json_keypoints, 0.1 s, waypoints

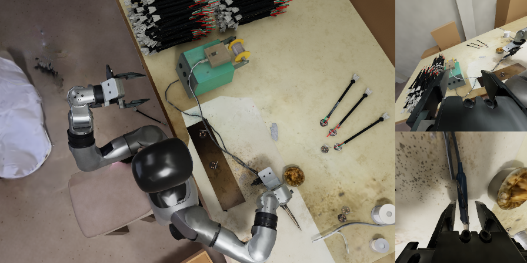R 312 -154 16, 20 3 -98, 97 11 20, 37. L 20 239 331, 95 -9 -29, -19 -93 -32, 59. Camera 14 -166 1153, 11 27 -96, 93 -38 0
{"right": {"points": [288.4, -157.0, 133.4, 284.3, -157.1, 10.1, 339.8, -150.6, 21.5]}, "left": {"points": [-94.4, 249.5, 365.9, 12.6, 202.1, 318.4, 27.3, 275.2, 343.7]}}

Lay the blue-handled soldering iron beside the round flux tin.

{"right": {"points": [282.0, -158.6, 162.8, 277.3, -158.5, 39.5, 333.5, -151.7, 50.9]}, "left": {"points": [-94.5, 250.6, 367.3, 11.5, 202.1, 318.3, 27.1, 275.9, 343.6]}}
